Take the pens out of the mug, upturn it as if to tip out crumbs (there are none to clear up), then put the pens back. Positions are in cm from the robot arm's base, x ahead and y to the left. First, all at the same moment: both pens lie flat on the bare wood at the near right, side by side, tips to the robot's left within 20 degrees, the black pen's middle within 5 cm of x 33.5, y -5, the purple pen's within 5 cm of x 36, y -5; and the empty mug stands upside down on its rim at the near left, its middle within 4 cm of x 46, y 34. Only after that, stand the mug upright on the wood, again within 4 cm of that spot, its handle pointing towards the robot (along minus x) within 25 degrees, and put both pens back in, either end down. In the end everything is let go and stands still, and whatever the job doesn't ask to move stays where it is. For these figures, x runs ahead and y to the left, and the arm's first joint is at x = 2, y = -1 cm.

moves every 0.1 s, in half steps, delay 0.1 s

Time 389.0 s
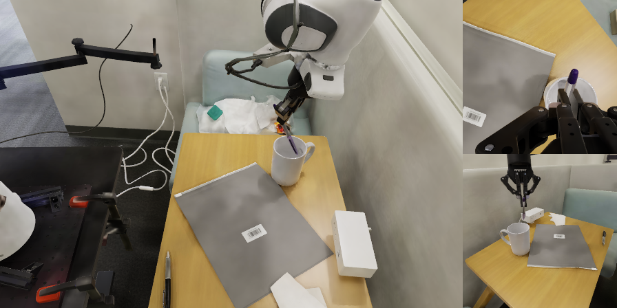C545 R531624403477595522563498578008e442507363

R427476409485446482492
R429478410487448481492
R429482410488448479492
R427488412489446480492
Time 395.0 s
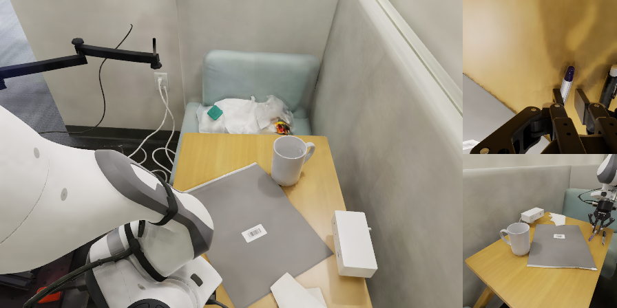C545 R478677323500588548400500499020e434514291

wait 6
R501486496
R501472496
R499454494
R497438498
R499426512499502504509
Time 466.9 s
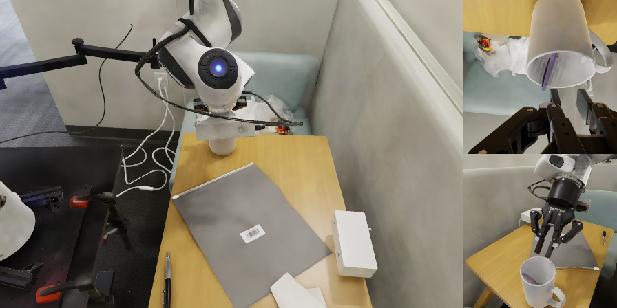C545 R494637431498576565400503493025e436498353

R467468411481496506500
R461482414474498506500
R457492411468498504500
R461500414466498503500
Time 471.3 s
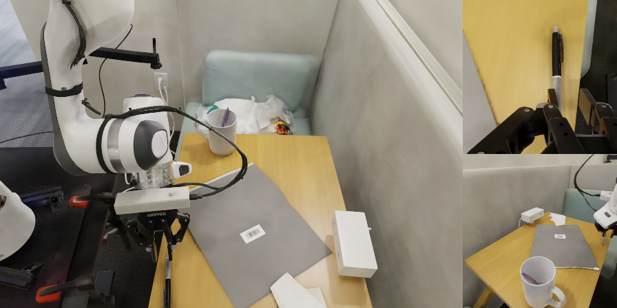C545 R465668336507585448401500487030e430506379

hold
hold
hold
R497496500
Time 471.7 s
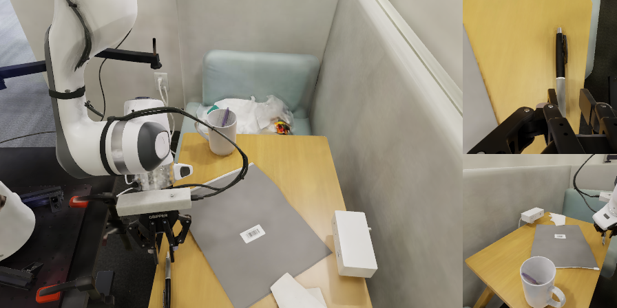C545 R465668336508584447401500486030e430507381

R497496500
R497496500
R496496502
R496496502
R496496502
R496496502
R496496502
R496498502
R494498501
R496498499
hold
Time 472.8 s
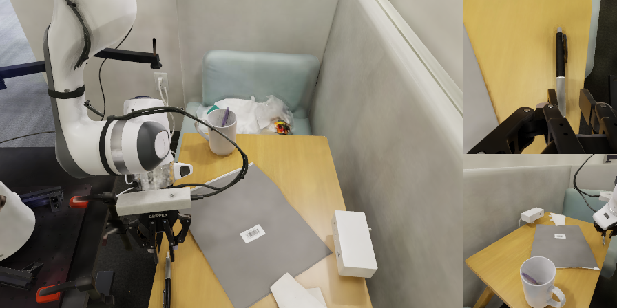C545 R465668336508585448401501486030e430507380

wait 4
R505512503
R507520507
R508524510
R509530509
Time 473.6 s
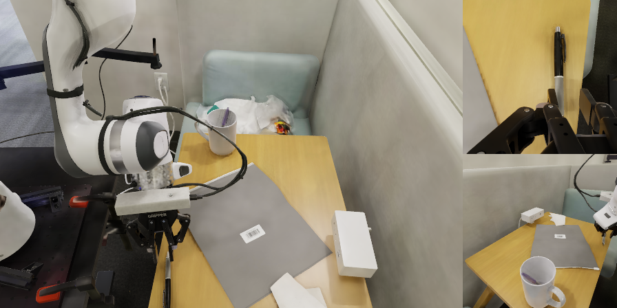C545 R465668336508585448401500486030e430507380

R508534506
R506538502
R505540503
R503538502
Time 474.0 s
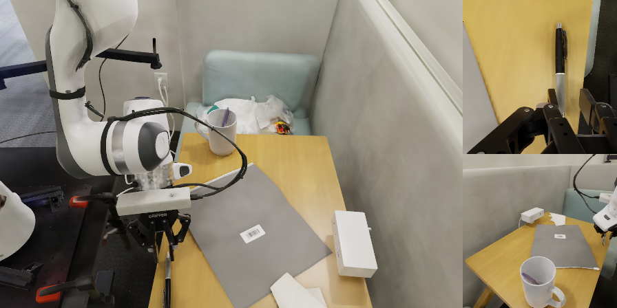C545 R465670337508585448401500485030e431508381

R505536503
R505534503
R505532503
R505530503
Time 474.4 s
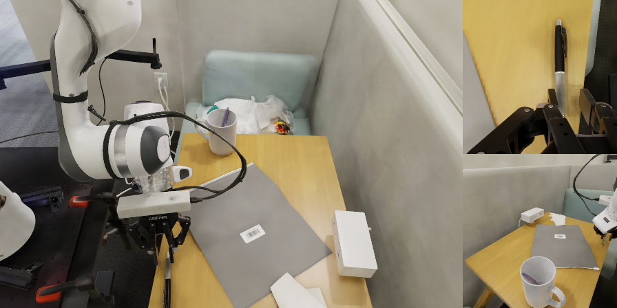C545 R465672337508585447401500485030e431511383

R505528503
R507526505
R507526505
R505524506
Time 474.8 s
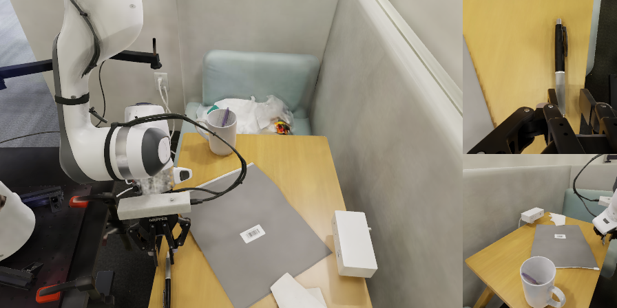C545 R465673336508585447401500486030e432512384

R504524505
R504522505
R504522505
R505520503
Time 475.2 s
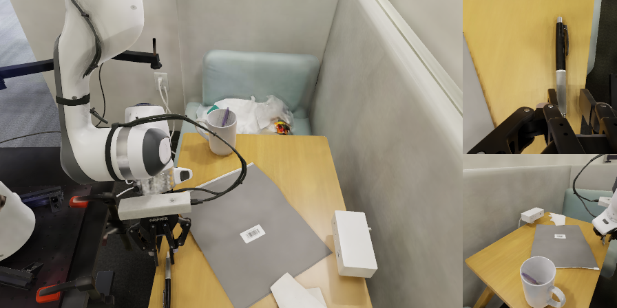C545 R465673337508585447401500486030e432512385

R504516501
R503510500
R501504498
hold
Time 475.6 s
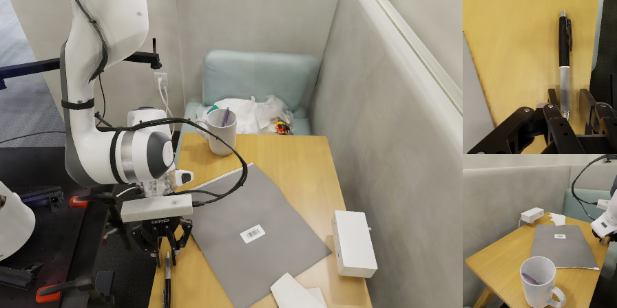C545 R465676337508585447401500485030e433516386

R499496502
R499496502
R499496502
R499496502
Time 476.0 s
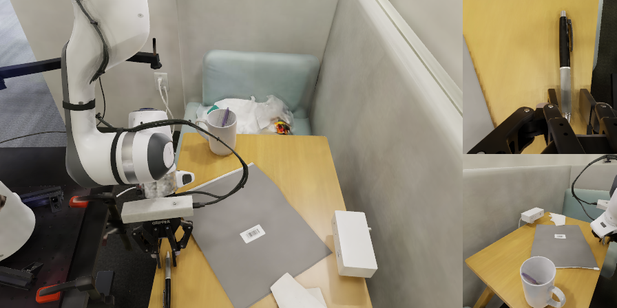C545 R465676337508585447401500486030e434516386

R497496500
R497496500
R497496500
R497496500
R497496500
R497496500
R497496500
R497496500
R497496500
R498496499
hold
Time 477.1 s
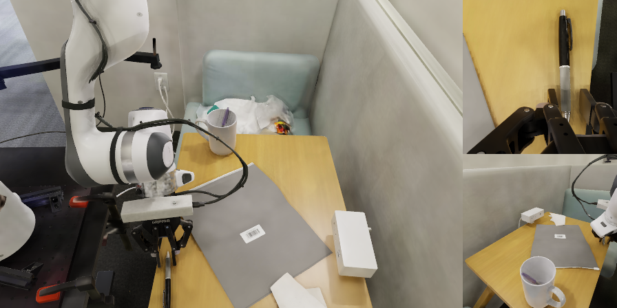C545 R465676337508585448401500486030e433515386

hold
R500500497499500502470
R502500497499500502470
R502500497499500502473
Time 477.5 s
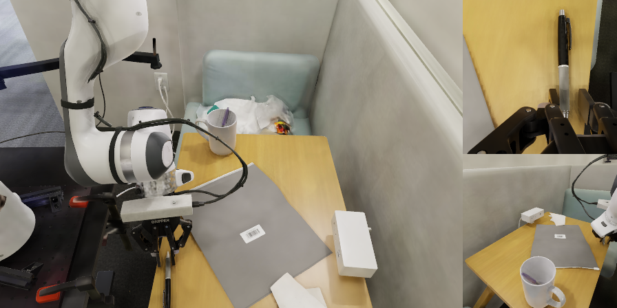C545 R465676337508585448401500486023e433515386

R501500498500500500482
R501500498498500499490
R501500498498500499491
R501500498498500499491
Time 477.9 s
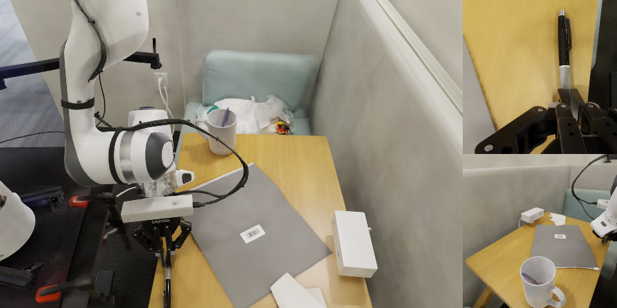C545 R465676337507585448401500486010e433515385

hold
R500486500
R500474500
R500452510503500500491
R502434518506500502491
R507418542515500503491
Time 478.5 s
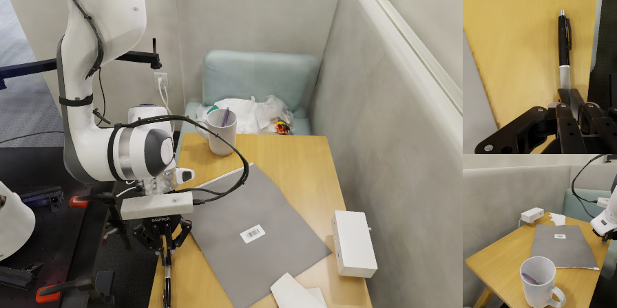C545 R466673337508585447401500486010e432511383

R513408561524502505491
R518402589535502505491
R523398609544502507491
R526398619547502506491
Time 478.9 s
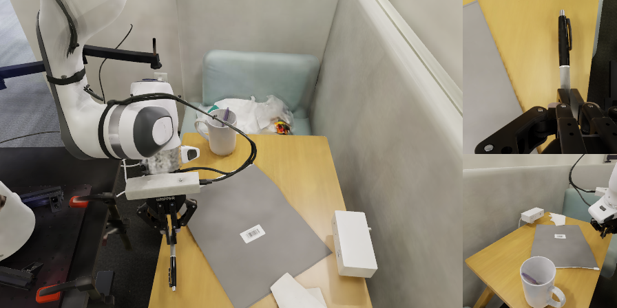C545 R469662347506590457401500486010e427498369

R528398620547502506491
R526402619547500506491
R526406619546500508491
R528408620547500506491
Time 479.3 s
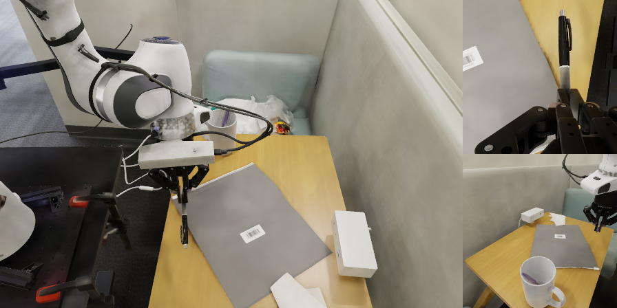C545 R475647366503598479401500489010e418488353

R532410621545500505491
R538410620544498504491
R542412620544498504491
R547416621544500504491
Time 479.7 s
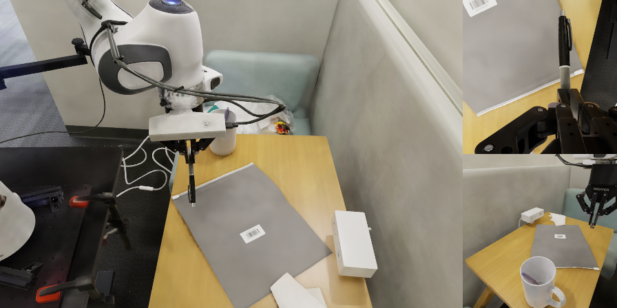C545 R479634384499600504401500490010e410483346

R548418622544500504491
R547434614539500503491
R544450607535500503491
R542466600532500503491
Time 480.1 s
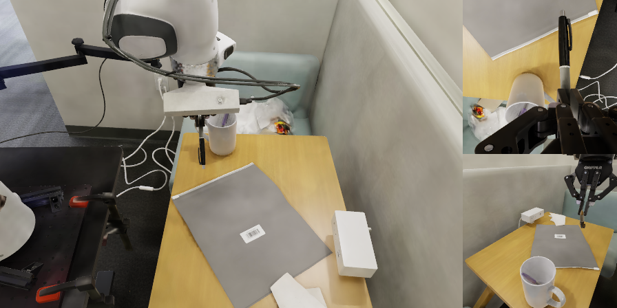C545 R484620401497596527400500490010e406482345

R531486571520500502491
R535500571520500502491
R540510579523500502491
R544516590526500501491
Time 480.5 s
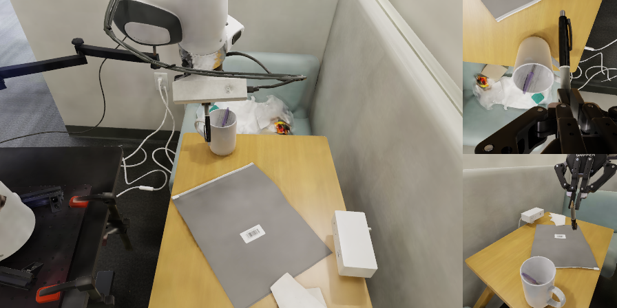C545 R487614412496591541400500490010e407483346

R548522595528500502491
R547528589525502503491
R547532579520502502491
R542534566516502502491
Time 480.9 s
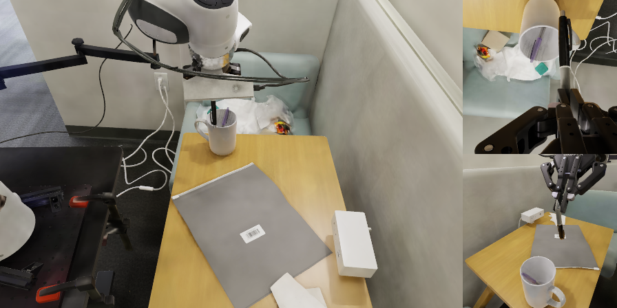C545 R490612425495583556400500491010e411485351

R537534548512502501491
R534532539509502501491
R531532532506502502491
R528530527506502502491
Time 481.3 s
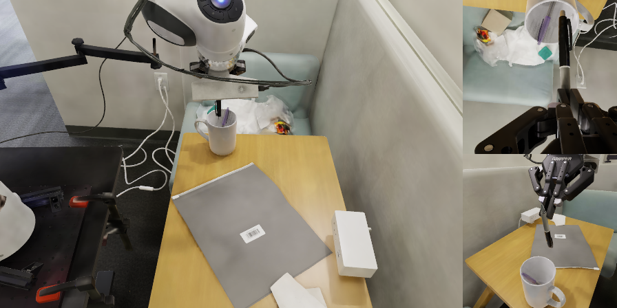C545 R493613433494578563400500491010e415487355

R527532524
R525532520504502501491
R525532520e538522519
R525534520504502501491
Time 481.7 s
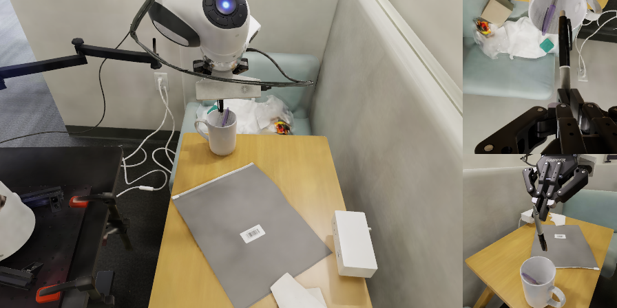C545 R494613436494575566400500491010e417488357

R523534516
R520534509
R518534505
R515532503
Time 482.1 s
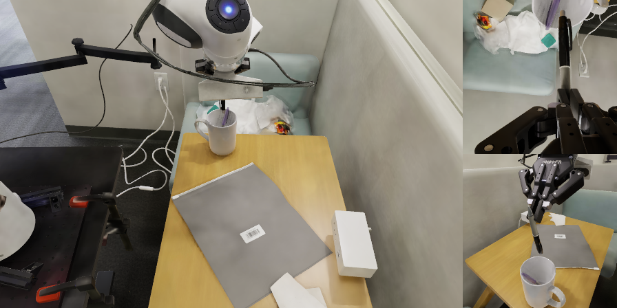C545 R495613438494573568400501491010e419489357

R515532503
R514532500
R513530502
R512522501
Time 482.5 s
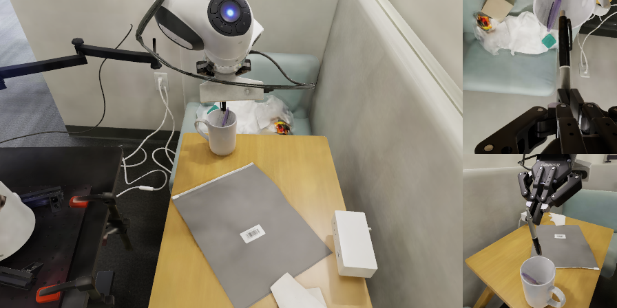C545 R496615438494573568400500491010e420490358

R509512501
R504502501
hold
R500494497
